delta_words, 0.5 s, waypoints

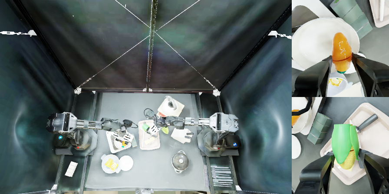R 53 1141 314, -52 86 1, 59 35 73, 40. L -117 1165 228, 12 97 -20, 91 -19 -36, 31. Camera 1250, 2 89 45, 100 -3 0

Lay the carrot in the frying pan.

R left 24 up 15 near 32 tipnear 6 cw 18 tipleft 9 close 7 L left 2 down 26 near 3 tipleft 1 close 6
